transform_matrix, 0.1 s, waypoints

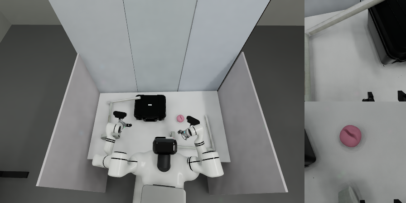R 289 -176 139, 23 9 -97, -44 -88 -18, 50. L 381 278 130, 42 -9 -90, -21 -98 1, 51. Camera -150 47 1473, 49 1 -87, 0 -100 -1
right matrix: 0.870 -0.437 0.228 0.289 -0.465 -0.881 0.086 -0.176 0.163 -0.181 -0.970 0.139; gripper: 0.050
left matrix: 0.883 -0.206 0.422 0.381 -0.183 -0.978 -0.095 0.278 0.433 0.006 -0.902 0.130; gripper: 0.051

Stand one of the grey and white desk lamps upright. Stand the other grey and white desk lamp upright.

right matrix: 0.415 -0.901 0.128 0.243 -0.900 -0.427 -0.085 -0.231 0.131 -0.080 -0.988 0.121
left matrix: 0.852 -0.127 0.509 0.408 -0.162 -0.986 0.026 0.378 0.498 -0.104 -0.861 0.114; gripper: 0.050
